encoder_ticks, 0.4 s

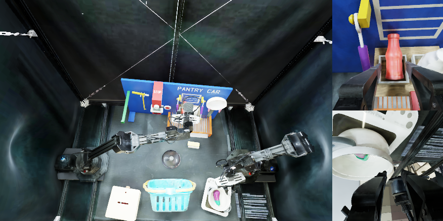R joints 14 -27 56 34 66 78, -157 -329 120, -48 -16 -86, 21 -98 6, 21. L joints 10 46 -49 58 81 -80, 280 -83 222, 85 -5 -52, -5 -100 0, 38. Camera -231 66 1244, 45 -4 -89, 1 -100 5
2210,1744,2680,2437,2803,2938,21,2165,2569,1489,2705,2968,1136,38

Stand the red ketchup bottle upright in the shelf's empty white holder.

2210,1744,2680,2437,2803,2938,22,2185,2620,1366,2658,2997,1211,39
